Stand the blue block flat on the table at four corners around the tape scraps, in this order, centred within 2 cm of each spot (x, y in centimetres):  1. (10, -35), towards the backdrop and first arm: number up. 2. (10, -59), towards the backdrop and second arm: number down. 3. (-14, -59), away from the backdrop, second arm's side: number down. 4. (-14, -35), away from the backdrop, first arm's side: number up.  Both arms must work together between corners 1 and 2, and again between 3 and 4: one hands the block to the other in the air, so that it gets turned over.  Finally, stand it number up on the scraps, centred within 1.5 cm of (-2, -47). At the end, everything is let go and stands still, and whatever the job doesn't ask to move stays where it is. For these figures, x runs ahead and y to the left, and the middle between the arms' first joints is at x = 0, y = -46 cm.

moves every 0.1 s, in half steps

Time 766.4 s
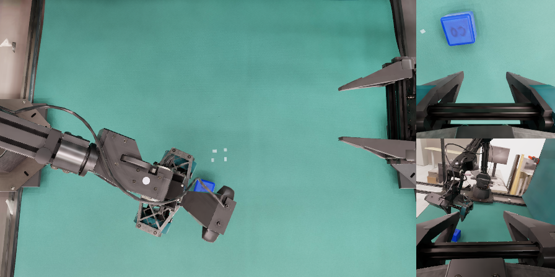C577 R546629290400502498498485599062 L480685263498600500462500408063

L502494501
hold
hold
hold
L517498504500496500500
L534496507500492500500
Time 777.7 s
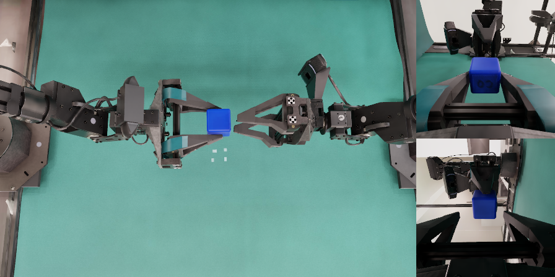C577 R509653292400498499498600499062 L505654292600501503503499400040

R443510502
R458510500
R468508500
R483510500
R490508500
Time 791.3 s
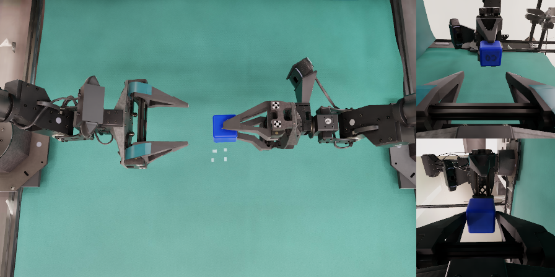C577 R505654290400501498501600498039 L490655292600501502502499400062

R493492510
R495492511
R496494509
R498496506
hold
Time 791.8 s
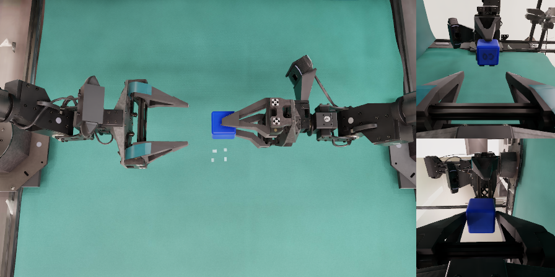C577 R504653291400500499500600499039 L490655292600501502502499400062

hold
hold
L512496496
L528492495
L552488495501498498500
L568490494
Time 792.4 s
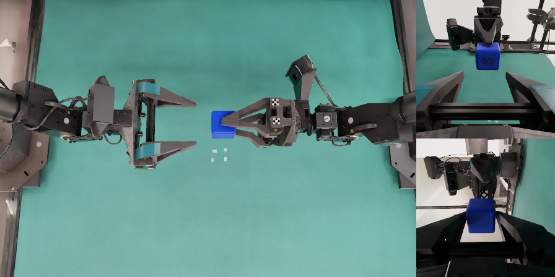C577 R504653291400500499500600499039 L496654291600502503503499400062

L568492494
L561492496
L548492497
L536492498
L521494498
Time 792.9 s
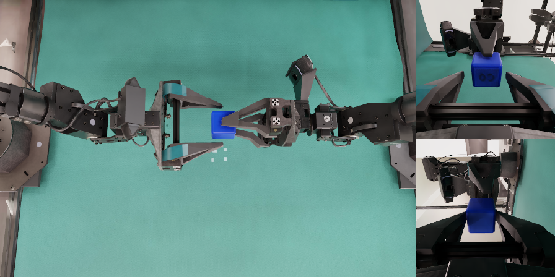C577 R504653291400500499500600499039 L506654291600502503503499400062

L511492498
L506492499
L506492499
L506492499
L506492499
L504492498501500498460
L503494500501500498460
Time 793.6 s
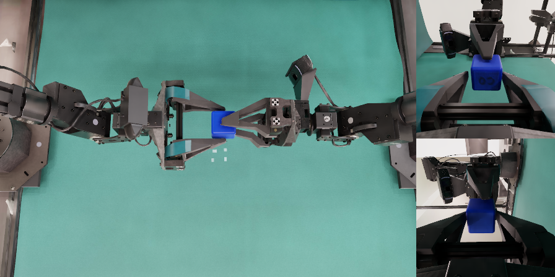C577 R504653291400500499500600499039 L507654291600501503503499400044

L501496498500500500460
L502496501500498500461
L502496501501498498461
L502496501498500499461
hold
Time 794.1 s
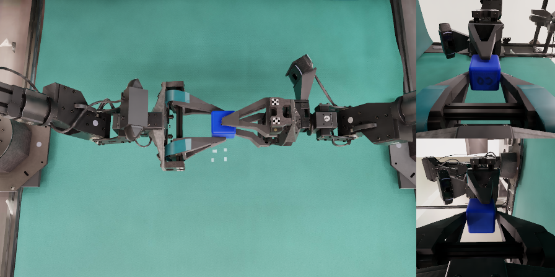C577 R504653291400500499500600500039 L507654291600501503503500400040

hold
L502496501
L501496498
L500496500
L501496498
hold
L500496500
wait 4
R498498499497500500525
R498498499497500500525
R501502498500500500521
R501500498
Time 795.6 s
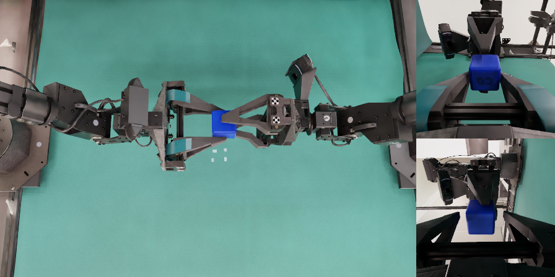C577 R504653292400499500499600499062 L507653291600501503503499400040

hold
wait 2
R518502498 L482502497502500501490
R536498498 L464504492502502504490
R570488498 L441514476502508521490
R596474499 L428524457500512534490
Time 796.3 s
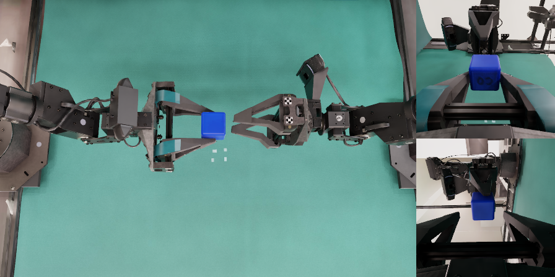C577 R509653292400500500500600499062 L502654290600505502502499400040

R619456497500502500500 L430536444501516547490
R632450499 L438544442503518556490
R627446496 L447546446505518562490
R618452495502500497500 L452548450507516563490
R598462495 L462542449507516563490
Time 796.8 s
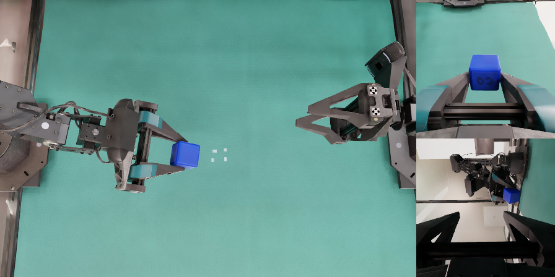C577 R537637291400497501497600499062 L489662277587548490489499401040

R583470497502500494500 L465542449508516566490
R557484498502500494500 L465544449511518568490
R539494496502498494500 L467544450515518569490
R519504497502500494500 L467556453519518571490
R507512500500500493500 L468560451519516571490
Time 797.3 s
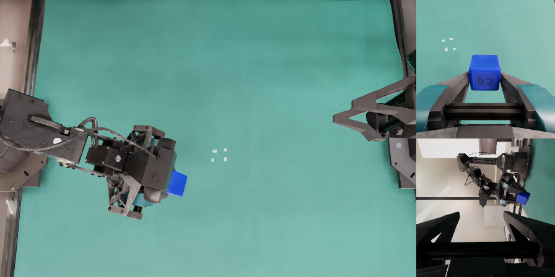C577 R548631291400497501497600499062 L481672266550586487476499403040

R501516498500498493500 L470564455520514570490
R497516500500500493500 L472566456520514565490
R498514503 L476570464519514557490
R497514505 L478574468517512549490
R497510500 L484572477514508536490
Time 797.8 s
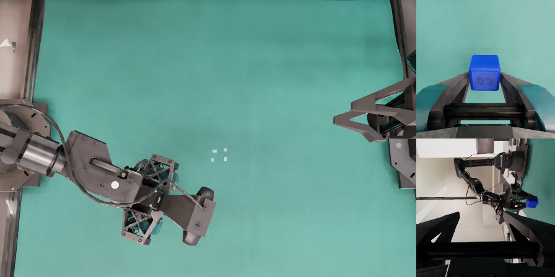C577 R548632290400499500499600499062 L476687258509600496467499406040

R497508500 L488566482511506527490
R500506500 L492550490507504515490
R500504500 L495538497504502508490
L500522497
L498512499
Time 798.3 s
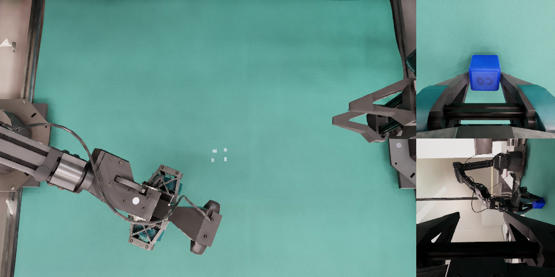C577 R548633291400500501500600499062 L475695257500600500465500406040

L497506498
L497504498
L497504498
L497504498
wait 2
L498502499500500503524
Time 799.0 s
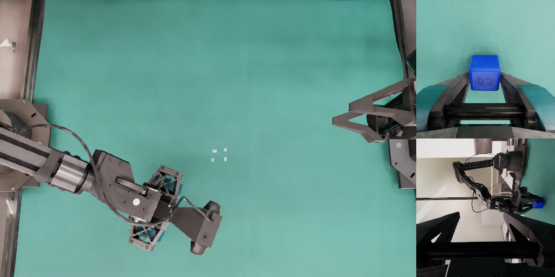C577 R548633290400500500500600499062 L475695257500600500465500406041

L498502499500500503524
L497502500500500500520
hold
hold
hold
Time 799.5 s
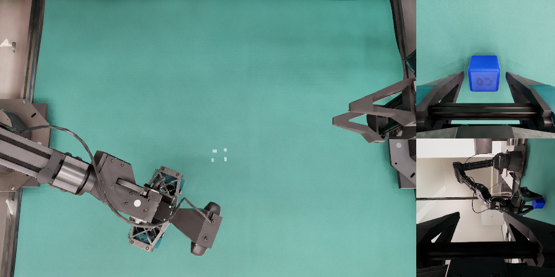C577 R548633290400500500500600499062 L475696256499600500465500406062

hold
hold
hold
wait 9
L500498500500500500460
L500500500499500502460
